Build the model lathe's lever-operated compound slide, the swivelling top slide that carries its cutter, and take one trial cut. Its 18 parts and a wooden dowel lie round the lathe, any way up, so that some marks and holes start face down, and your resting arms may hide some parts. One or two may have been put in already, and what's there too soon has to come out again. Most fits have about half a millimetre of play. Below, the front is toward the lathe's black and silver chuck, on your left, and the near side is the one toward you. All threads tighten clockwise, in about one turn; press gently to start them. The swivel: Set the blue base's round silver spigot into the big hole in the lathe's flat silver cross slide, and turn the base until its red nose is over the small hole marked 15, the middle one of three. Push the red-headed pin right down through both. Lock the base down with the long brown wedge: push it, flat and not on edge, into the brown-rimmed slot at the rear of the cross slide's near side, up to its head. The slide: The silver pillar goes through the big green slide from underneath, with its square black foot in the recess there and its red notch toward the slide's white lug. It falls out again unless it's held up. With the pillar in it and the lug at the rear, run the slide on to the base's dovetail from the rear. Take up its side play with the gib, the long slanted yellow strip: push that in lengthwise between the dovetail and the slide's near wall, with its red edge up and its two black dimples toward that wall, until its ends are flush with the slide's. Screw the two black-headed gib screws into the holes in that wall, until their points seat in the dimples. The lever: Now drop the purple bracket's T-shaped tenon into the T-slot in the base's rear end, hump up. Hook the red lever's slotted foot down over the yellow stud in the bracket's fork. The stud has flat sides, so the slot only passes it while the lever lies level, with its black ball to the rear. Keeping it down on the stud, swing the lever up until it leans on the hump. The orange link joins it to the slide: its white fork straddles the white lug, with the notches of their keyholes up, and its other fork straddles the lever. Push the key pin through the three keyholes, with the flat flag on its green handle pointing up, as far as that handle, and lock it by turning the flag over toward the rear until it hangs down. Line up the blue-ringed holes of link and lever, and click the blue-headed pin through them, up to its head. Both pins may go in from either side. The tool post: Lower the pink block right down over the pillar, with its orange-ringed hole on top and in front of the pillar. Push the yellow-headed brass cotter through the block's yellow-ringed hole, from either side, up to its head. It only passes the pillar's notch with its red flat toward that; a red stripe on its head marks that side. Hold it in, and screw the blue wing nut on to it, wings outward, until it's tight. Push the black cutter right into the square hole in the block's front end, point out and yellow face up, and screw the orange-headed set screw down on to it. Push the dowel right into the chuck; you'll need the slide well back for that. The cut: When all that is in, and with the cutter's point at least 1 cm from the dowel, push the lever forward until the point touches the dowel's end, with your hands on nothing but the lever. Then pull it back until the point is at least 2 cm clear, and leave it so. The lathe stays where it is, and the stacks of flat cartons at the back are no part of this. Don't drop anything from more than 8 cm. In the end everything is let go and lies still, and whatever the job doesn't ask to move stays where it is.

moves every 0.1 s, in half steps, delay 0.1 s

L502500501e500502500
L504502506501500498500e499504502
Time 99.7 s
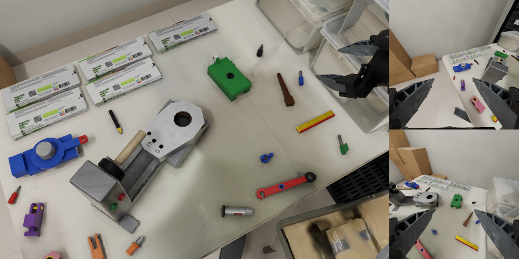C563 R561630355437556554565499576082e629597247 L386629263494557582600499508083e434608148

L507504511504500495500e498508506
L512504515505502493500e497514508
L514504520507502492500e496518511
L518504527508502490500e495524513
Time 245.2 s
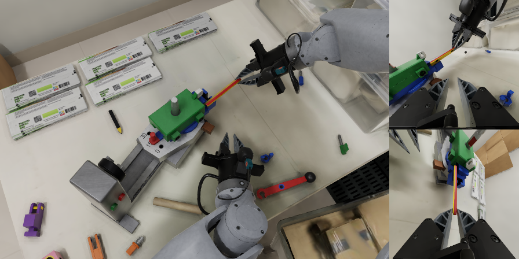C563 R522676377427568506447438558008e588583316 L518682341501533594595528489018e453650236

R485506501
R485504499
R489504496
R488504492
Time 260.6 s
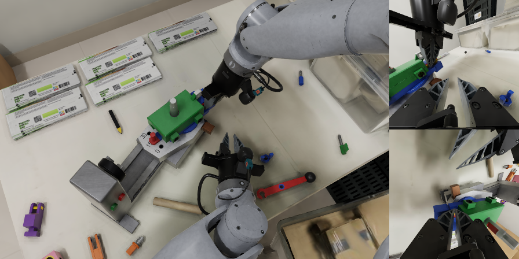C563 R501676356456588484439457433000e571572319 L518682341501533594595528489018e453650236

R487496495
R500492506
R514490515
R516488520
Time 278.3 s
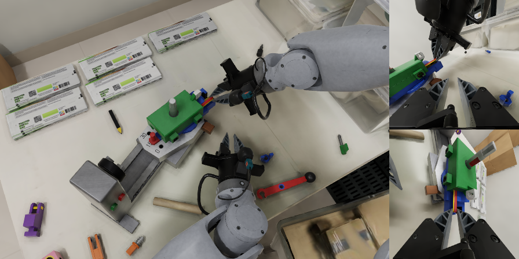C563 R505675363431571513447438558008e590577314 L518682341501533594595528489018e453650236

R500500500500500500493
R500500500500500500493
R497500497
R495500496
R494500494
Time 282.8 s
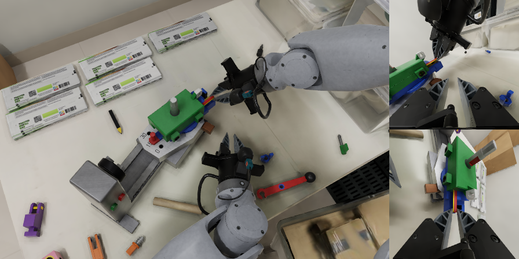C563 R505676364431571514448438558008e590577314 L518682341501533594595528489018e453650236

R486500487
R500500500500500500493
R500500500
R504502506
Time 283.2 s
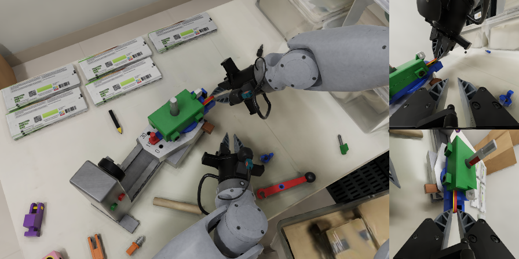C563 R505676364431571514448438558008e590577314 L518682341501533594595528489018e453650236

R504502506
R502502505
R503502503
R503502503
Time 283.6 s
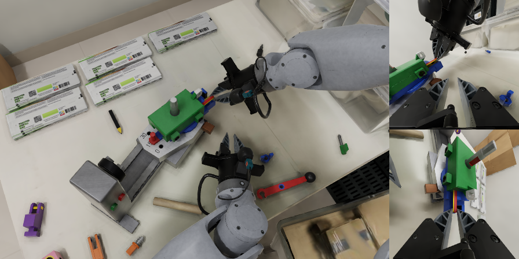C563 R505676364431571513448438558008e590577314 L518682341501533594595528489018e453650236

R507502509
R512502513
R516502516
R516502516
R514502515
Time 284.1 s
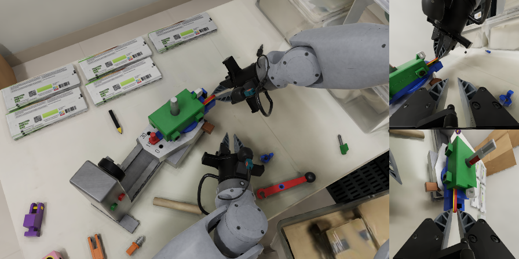C563 R506676365431571513447438558008e590577314 L518682341501533594595528489018e453650236

R514500515
R516500516
R516502516
R511502510
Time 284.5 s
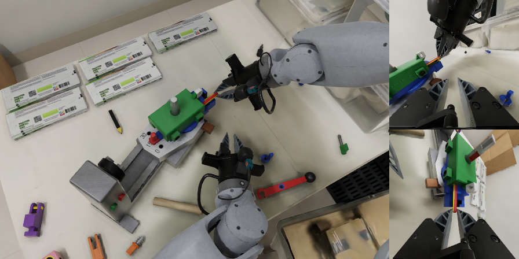C563 R508676367431571513447438558008e590578314 L518682341501533594595528489018e453650236

R506500506
R504500506
R504502506
R504502506
R504500506
R502500505
R503500503
R505502504
R505502504
R503500503
R503500503
R503502503
R503502503
R502500501501502498493
R500500500503504497493
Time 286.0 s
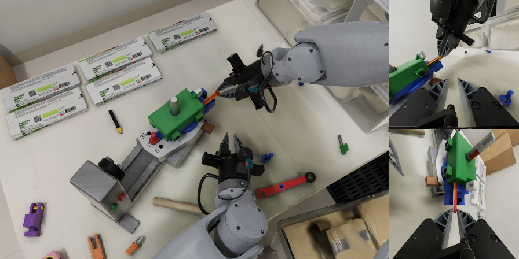C563 R509676367431571513448438558008e590578314 L518682341501533594595528489018e453650236

R499498497504504495493
R496498494
R493498491
R491498490
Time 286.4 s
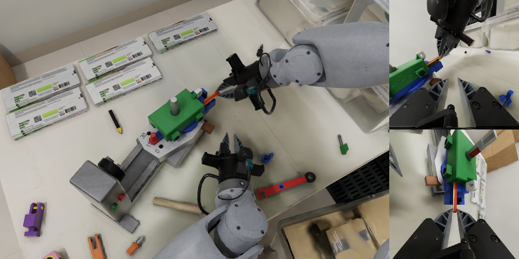C563 R509676367433572516447438559008e591577314 L518682341501533594595528489018e453650236

R488498487
R484500484
R483500483
R484498486
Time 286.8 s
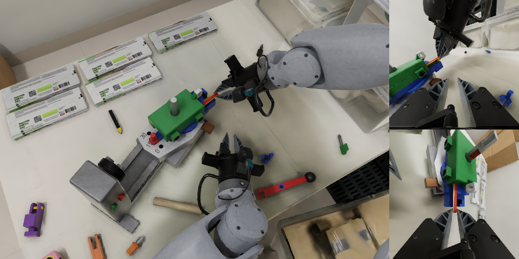C563 R508676366433573517448438559008e591577313 L518682341501533594595528489018e453650236

R486498487
R483498483
R479498480
R479498480
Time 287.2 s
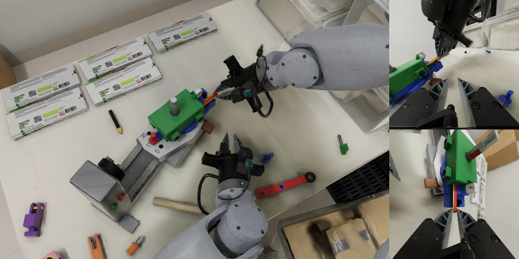C563 R508676366434573518448438559008e591576313 L518682341501533594595528489018e453650236

R481498481
R481498481
R481498481
R481498481
R481498481
R481498481
R481498481
R481498481
R481498481
R481498481
R481498481
R481498481
R481498481
R493500491500498500493
R503502503501500498493
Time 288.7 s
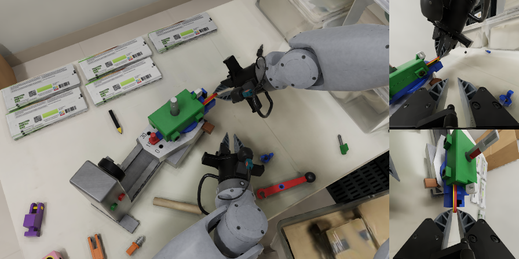C563 R508676366434573519448438559008e591576313 L518682341501533594595528489018e453650236

R501502503500500500514
R500502500500500500509
R500502500500500500505
hold
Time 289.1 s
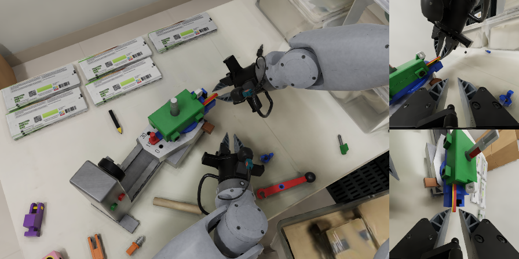C563 R508676367435573519448438559017e591576313 L518682341501533594595528489018e453650236

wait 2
R516490503
R535480510
R530484512
R518490510489508502500
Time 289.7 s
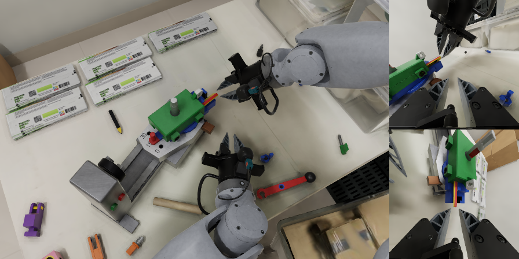C563 R511674367434573518447438559016e592576312 L518682341501533594595528489018e453650236

R512494502475512506500
R511494506470514508500
R507496505468514508500
R507498505468516506500
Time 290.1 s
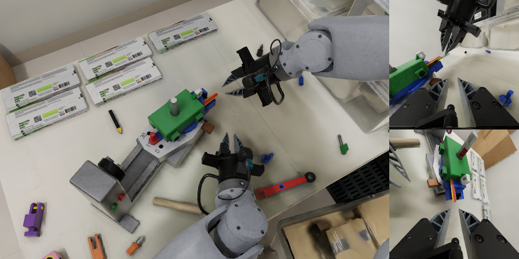C563 R514673368432573510456449574016e593577312 L518682341501533594595528489018e453650236

R505500504468516508500
R506500502468514508489
R506502502466514507489
R505502504466514507500
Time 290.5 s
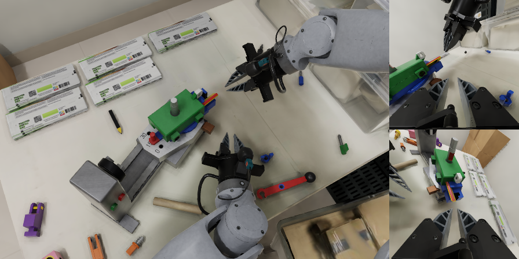C563 R515672368428570500469467589006e590580314 L518682341501533594595528489018e453650236

R505506504468514508500
R503508503468514506500
R502510501466516505500
R497510501466516507500
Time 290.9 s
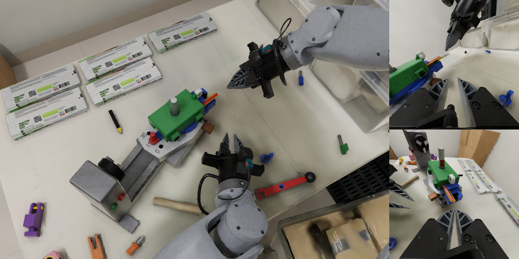C563 R516672369424564492480489597001e587585316 L518682341501533594595528489018e453650236

R498512499466514507500
R496512499466514507500
R496512499466514507500
R496512499466514507500
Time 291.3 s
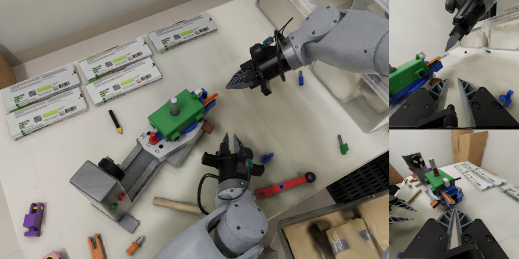C563 R515673369419556485491514599001e583592318 L518682341501533594595528489018e453650236

R496512499466516507500
R496510499466516507500
R497510497466514507500
R495510496466514507500
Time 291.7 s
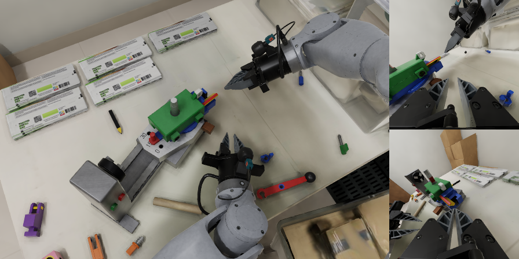C563 R514674370414547482501538593001e579600318 L518682341501533594595528489018e453650236

R495510496466514507500
R493508495473512505500
R492508493480508504500
R490504492483508505500
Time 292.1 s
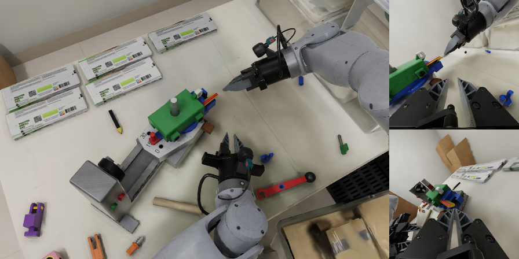C563 R513675369410539481508557582001e576607318 L518682341501533594595528489018e453650236

R492504493486506504500
R496502494490502503500
hold
hold
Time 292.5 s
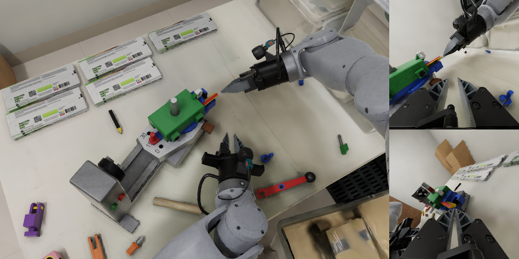C563 R512675368408536481509564577001e575609317 L518682341501533594595528489018e453650236

hold
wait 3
R493498495
R486498491
R485496488
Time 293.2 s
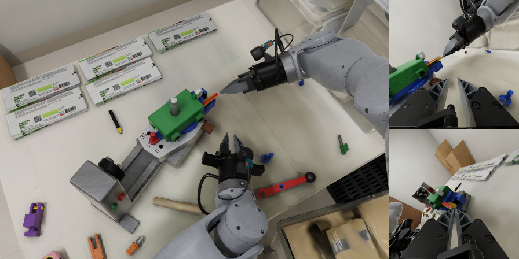C563 R511676367408535481509564576001e575608317 L518682341501533594595528489018e453650236

R489496490
R493496491
R494498492
R496500494
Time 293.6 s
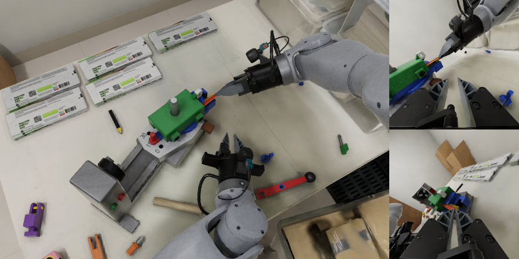C563 R508675365408535481508564576001e577606317 L518682341501533594595528489018e453650236

R496502494
R494502492
R494500492
R499500497
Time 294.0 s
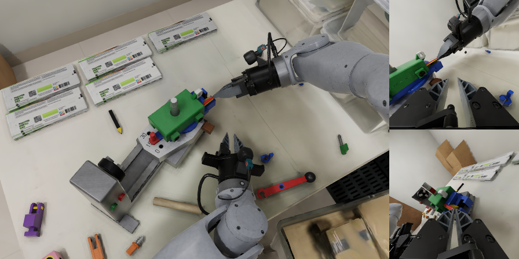C563 R506675364408535481508564576001e578605317 L518682341501533594595528489018e453650236

R502500501
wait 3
R494502492
R486502485
R485500482
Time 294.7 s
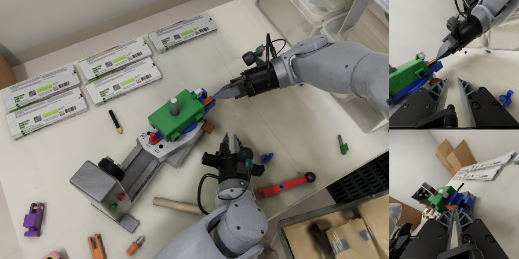C563 R505675363408535481509564576001e579604317 L518682341501533594595528489018e453650236

R488498487
R491498490500498500500
R493498491
R493500491
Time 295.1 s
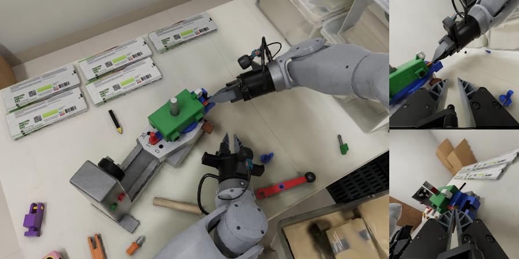C563 R503675360408535480508564576001e580602317 L518682341501533594595528489018e453650236

R494500494
R496500494
R494500494
R494500494
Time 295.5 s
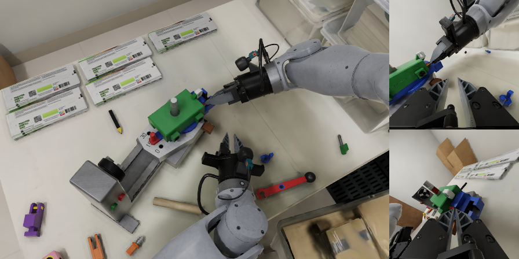C563 R501675359408535480508564576001e580602317 L518682341501533594595528489018e453650236

R497500497
hold
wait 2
R499502497
R496502492
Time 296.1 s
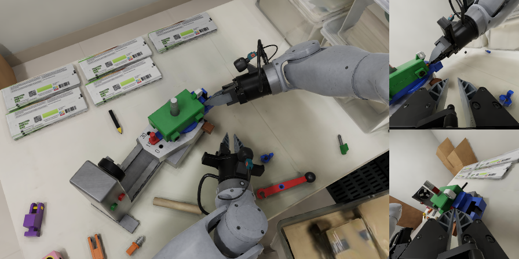C563 R501675358408535480508564576001e580601317 L518682341501533594595528489018e453650236

R496502492
R496500494
R498500495
R498500495
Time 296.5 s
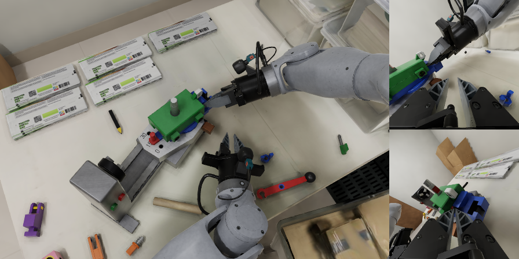C563 R500675357408535480508564576001e581601317 L518682341501533594595528489018e453650236

hold
hold
R507500505
R516500508
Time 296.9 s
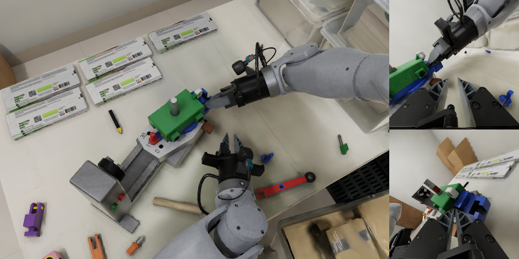C563 R500675357408535480508564576001e581601317 L518682341501533594595528489018e453650236

R521500505
R521502501
R517500500
R513498498
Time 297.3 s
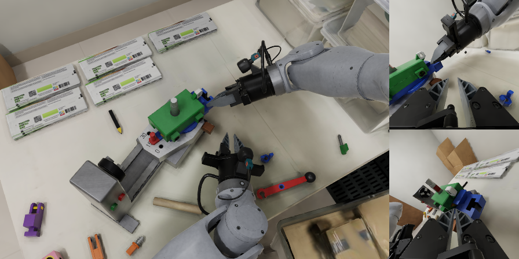C563 R503675358408535480508564576001e582601317 L518682341501533594595528489018e453650236

R513498498
R511496498
R511496500
R511496500
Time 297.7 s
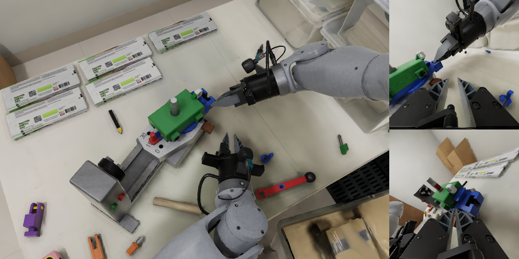C563 R506675358408535480508564576001e584600316 L518682341501533594595528489018e453650236

R506498500
hold
hold
hold
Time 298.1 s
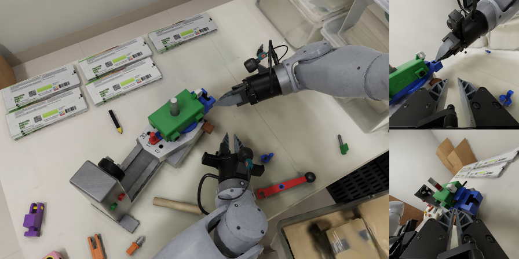C563 R507674358408535480508564576001e585599316 L518682341501533594595528489018e453650236

R511486504501504498500
R522472510501510496500
R531476528505522491536
R533488539506530487536
R532496541505534485522
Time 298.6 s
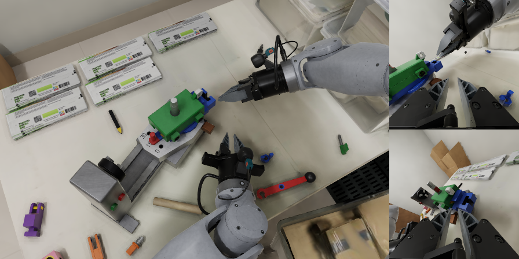C563 R511672361409540491520561576023e592595314 L518682341501533594595528489018e453650236

R530500540505534485505
R527500539505532487500
R526502541505532487500
R526504541505532487500
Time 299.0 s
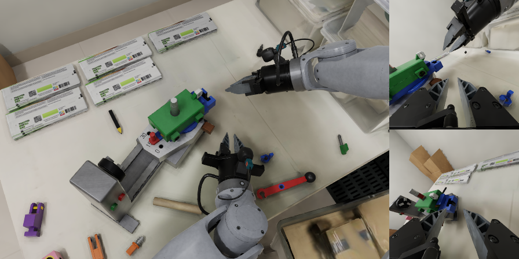C563 R517673370415551515545554571036e600590309 L518682341501533594595528489018e453650236

R525506538505532487500
R525508538505532487500
R522506540505532487500
R522508540505532485500
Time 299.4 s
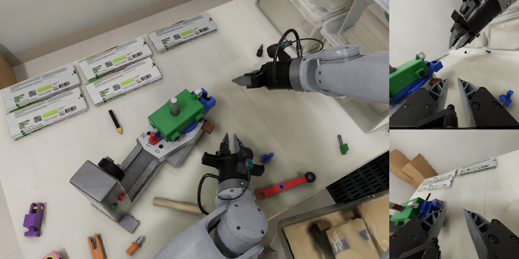C563 R523675379428559536567545559036e604589306 L518682341501533594595528489018e453650236

R520506541505532485500
R518506540505532487500
R516506539505532487500
R515508537505530487500
